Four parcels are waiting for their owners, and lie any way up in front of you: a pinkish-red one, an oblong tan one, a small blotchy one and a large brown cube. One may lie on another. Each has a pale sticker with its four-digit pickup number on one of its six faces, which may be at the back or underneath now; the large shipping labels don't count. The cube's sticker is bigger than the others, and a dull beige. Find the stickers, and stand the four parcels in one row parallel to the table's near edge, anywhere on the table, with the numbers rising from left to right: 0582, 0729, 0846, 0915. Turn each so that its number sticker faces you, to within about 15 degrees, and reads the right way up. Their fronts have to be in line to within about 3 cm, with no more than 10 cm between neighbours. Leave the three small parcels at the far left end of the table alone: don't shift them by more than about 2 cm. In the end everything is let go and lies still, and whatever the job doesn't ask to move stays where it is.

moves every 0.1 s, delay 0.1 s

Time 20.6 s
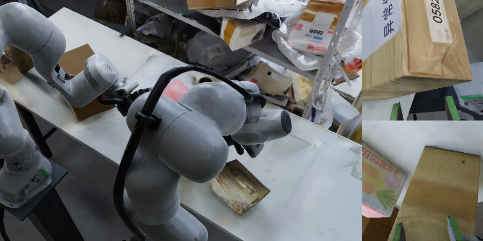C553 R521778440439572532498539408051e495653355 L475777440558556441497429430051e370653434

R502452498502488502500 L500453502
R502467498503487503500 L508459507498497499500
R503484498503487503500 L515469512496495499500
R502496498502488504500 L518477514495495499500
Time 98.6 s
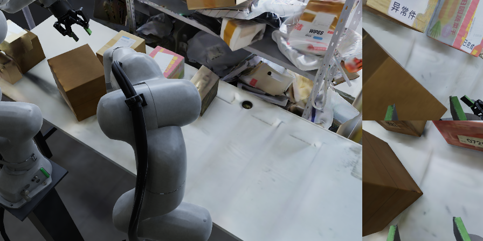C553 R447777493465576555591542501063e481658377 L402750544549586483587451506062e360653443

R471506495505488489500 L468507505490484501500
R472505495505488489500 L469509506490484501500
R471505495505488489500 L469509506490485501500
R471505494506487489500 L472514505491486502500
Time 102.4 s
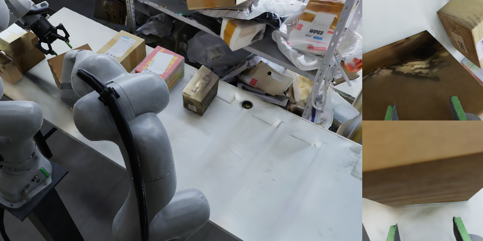C553 R415786488467578553586501551063e464666385 L379778547552584483578462550062e356657457

R500512504 L501521500
R498511506 L502520498
R495512509500501499500 L503522496
R493515513 L505526493
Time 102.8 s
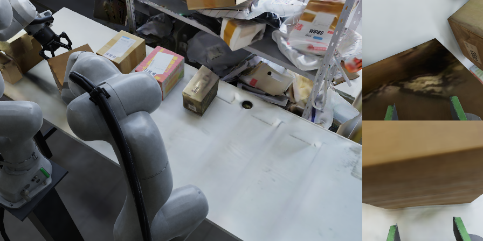C553 R414790490467578553586501551063e461668388 L380786546552584483578462550062e356659462

R492512514 L505520494
R494502513 L504506495
R495501510 L503503495
R497502506 L503501496
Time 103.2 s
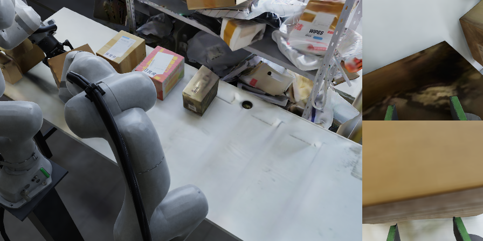C553 R410794496468578554586500551063e458673392 L382793544552584483578462550062e357660464

R499502504 L503500496
R498500504e499503503 L505500492
R496499508 L507500489
R494497510 L509498486
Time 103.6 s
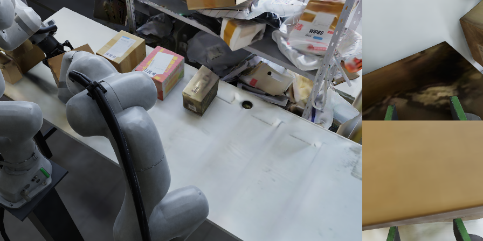C553 R410795497469579553586500551063e458674394 L382793544552584485577462550062e357660463

R493495513 L510496484497501498500
R493489513 L510490484496502498500
R493483512 L510485484496502498500
R494479510502500502500 L509483486495502498500
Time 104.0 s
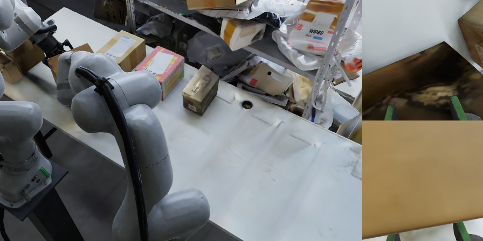C553 R410794497470580552586499551063e461675396 L382791544551585487578461550062e357659461

R495476507503500503500 L507485489495501498500
R494482506502501503500e503495496 L507492489495501498500
R494488506502501503500 L507496488496501498500
R494494506 L507498489497501498500
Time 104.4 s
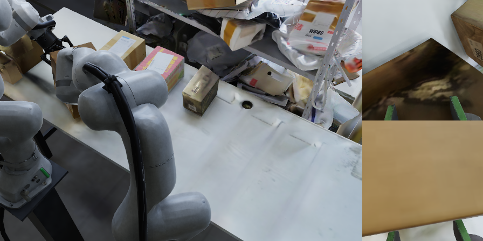C553 R410789497470579553586499550063e465673396 L382787544551585486578461550062e357658459

R495495507e500502502 L507498489497501498500
R495494507e504502504 L508498489497501498500
R496494508 L508498490497501498500
R496494508 L508498490497501498500
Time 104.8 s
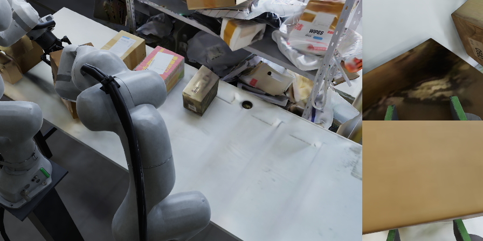C553 R410789497470579553586499550063e464673396 L382787543551585486577461550062e357658459

R495494507 L508498489496501499500
R495494507 L508498489496501499500
R495494507 L508498489496501499500
R495494507 L507498489497501498500
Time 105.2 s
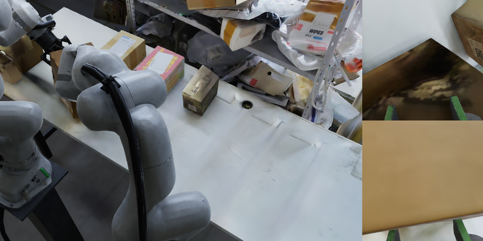C553 R410789497470579553586499550063e464673396 L382787544551585486578462550062e357658458

R495494507 L507498489497501498500
R495494507 L507498489497501498500
R500487503501499503500 L516491480494501499500
R506480499501499505500 L524484470491502499500
R513475493501498509500 L531481463488502500500
R512474491502498511500 L531484461487501500500
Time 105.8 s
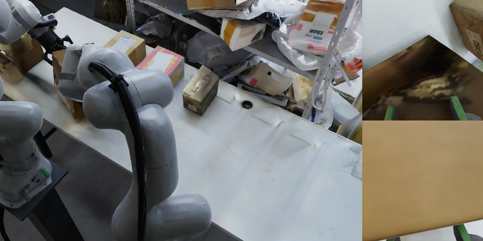C553 R414787494468579552586501551063e470671395 L385783540550585482578464551062e358657456

R513477489501498513500e533479477 L530490458484501502500
R514478488499498515500 L532489458483500503500
R513480488498497516500 L532489459482500505500
R513480490497497516500 L531489460482499505500
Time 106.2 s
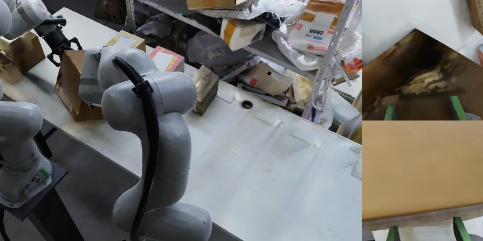C553 R423782486455575549584515553063e482662385 L393780531546583470579477557062e359656452

R511480490496497515500 L528490460482498505500
R509479491495497515500 L527490462481497505500
R509479493494497516500 L527491463481497506500
R510480495493498516500 L528490464481497507500
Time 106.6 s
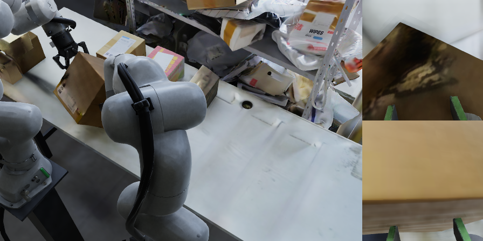C553 R431779478440569541576535554063e485657373 L399778521540580455578496563062e361656453

R510481496492498515500 L528490465481496507500
R508482495492498515500 L527491466480495507500
R507484496492498514500 L526492467480494506500
R506485498491498514500 L526493469481494506500
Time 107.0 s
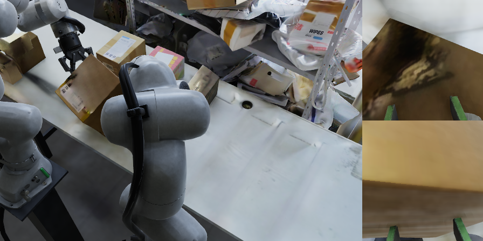C553 R439776473426560530566556551063e486655369 L405776513534573441572520566062e363657456

R505489498490498514500 L526493471482494506500
R504490499490498514500 L525494472481494506500
R505492501490498513500 L525496473481493506500
R504492501490497512500 L525497474482493506500
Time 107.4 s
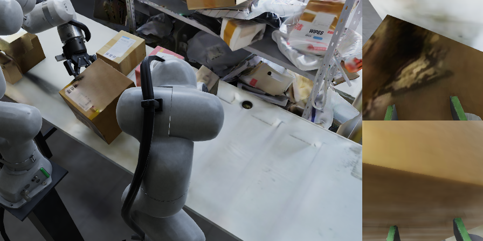C553 R446775468415550519553573543063e494657372 L409777505532563429563542565062e364660462

R503495501489497512500 L524498475482492505500
R502498501489497512500 L525500475482492505500
R502501501488497511500e522515522 L524505477482492505500
R503502501488497510500e520517522 L523505479482492506500
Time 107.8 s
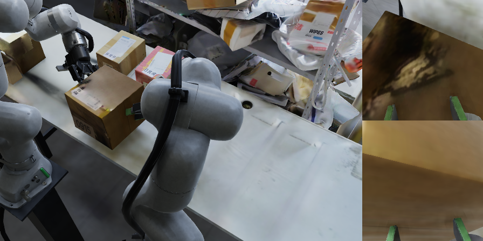C553 R453776464408539508539586532063e505662379 L412780498534549420552561560062e366663469

R503504501488497510500 L521506480482492505500
R503506501488497510500 L519508482483491505500
R501508502491498508500 L516510487487493504500
R498508503494499505500 L513510491492496502500
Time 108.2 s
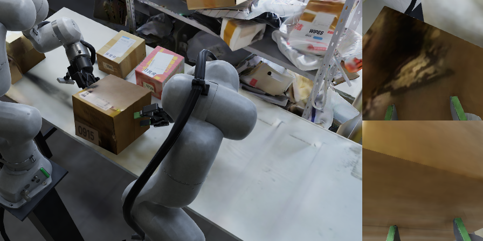C553 R458781462404527498527595517063e515669386 L416785491539535415540577550062e367669477

R494504503497500502500 L510507496496498501500
R495505505 L509509497
R496507506 L508510498
R496509506 L507509498
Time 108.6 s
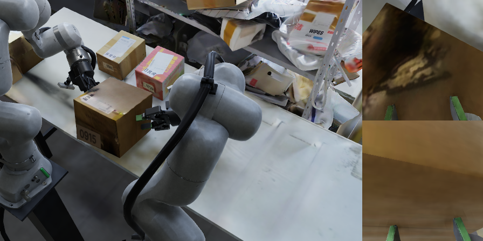C553 R459783460403524495523596514063e519673389 L416788490541531414537580547062e368671481

R496510507499501500500 L507508498
R495510507 L507508498
R495508506 L506506497
R494505505 L505505497
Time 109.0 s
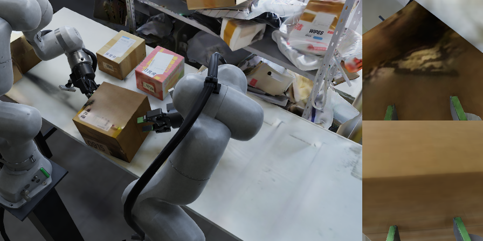C553 R460787461403524495523596513063e520675391 L417792491541532415537580548062e368673482

R494504506 L505505498
R494506506 L505506498
R493507506 L505506498
R494509506 L505507498
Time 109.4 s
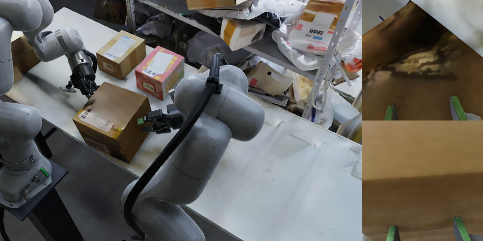C553 R460788460403522495522597514063e521676392 L417794491542531415537580547062e369674484

R494510506 L505507498
R494509506 L505504498
R493507506 L505502497
R493505506 L505501497
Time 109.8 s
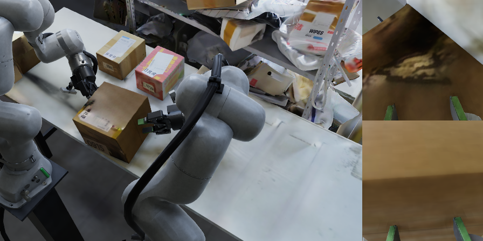C553 R460789461403522495521597513063e522677392 L417795491542531415537580547062e369675485

R493505505 L504501497
R493505505 L504501497
R493505505 L504501497
R493505505 L504501497
R493505505 L504501497
R493505505 L504501497
R493505505 L504501497
R493505505 L504501497
R493505505 L504501497
R493505505 L504501497
R496505503 L502501499
R499505501 L499501501
R505501497 L493499505
R510496494 L488496509
R510483492 L488486509
R507476494 L492479505
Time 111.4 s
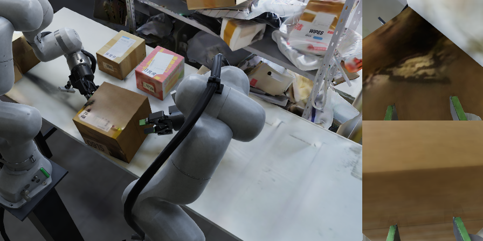C553 R462788460403523496523597513063e521676391 L414794493542531415537580547062e368675485

R500478497 L497478501
R498481499 L498481499
R499482498503500497500 L496480500
R501480497506500494500 L494476502500500499500
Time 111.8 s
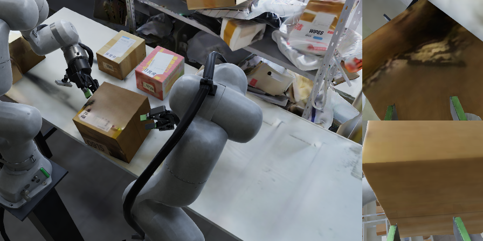C553 R463780459403524495523596514063e517670386 L413786493542531414538580547062e366671480

R500476496509499490500 L488470505504499497500
R500475496510499489500 L482469506507498495500
R501484495511499488500 L477475506510497494500
R502493495512498488500 L476482506511498492500
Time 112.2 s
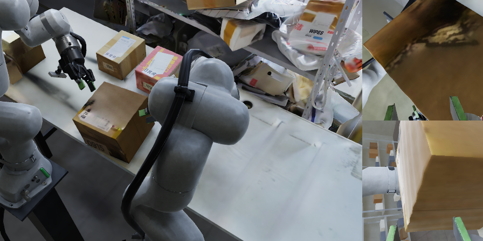C553 R464770458407538497535589528063e506661377 L409774496545535418541573554062e363665472

R501504495512498487500 L480494505512498492500
R501506496511497487500 L483499504512498492500
R501507495511497486500 L486501501513498492500
R502506495511496486500 L488500499512497492500
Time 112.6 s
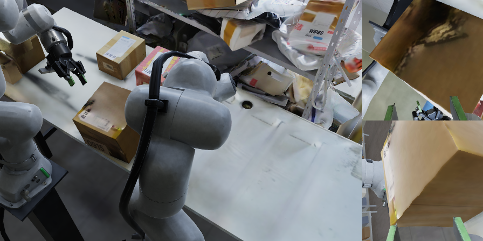C553 R465770456416554501549575544063e495656368 L401771498553543427547557567062e360659463

R503507495511496486500 L492500498513497492500
R502507495510495486500 L495500496513498492500
R502508494510495486500 L499500494513498493500
R503507494510494486500 L501500493513498493500
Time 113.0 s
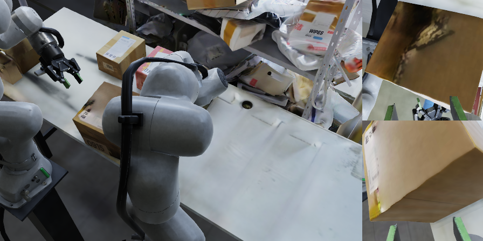C553 R466772455428569505558556559063e485654361 L398771498560549437551537578062e358656453

R504507494510494486500 L504502491513498492500
R503507495509494486500 L506502489513498492500
R503508495508494485500 L509509488512498494500
R504507495508493485500 L509514488510498495500
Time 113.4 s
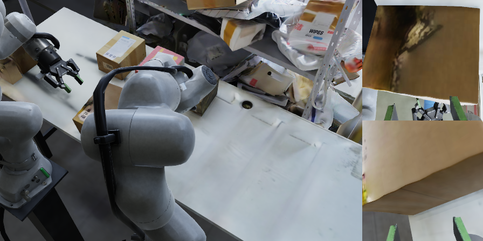C553 R467774454442581509560535572063e476653353 L400772494568553449551515584062e357653443

R504507495508493485500 L509519490508499496500
R505507495507494487500 L507519494506499497500
R503506495504496491500 L505512497503499498500
R503504496503497493500 L503510498502500498500
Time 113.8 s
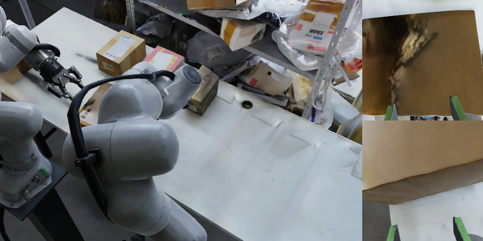C553 R468777452457589514557515581063e469654347 L403778490571555456550504586062e357653439

R504503498503497493500 L502510500
R503504497503497492500 L502511499
R502504496502498493500 L503509499501500500500
R503503497502498494500 L502507500
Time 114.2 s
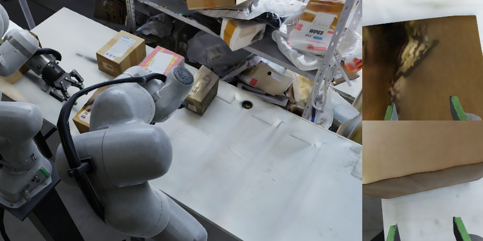C553 R469777452464592515554507584063e466655344 L404782490572555457550501586062e358653442

R504503498502498495500 L501507500
R503503498502498495500 L501507500
R503503497502498495500 L501507500
R502502498501499497500 L501503501
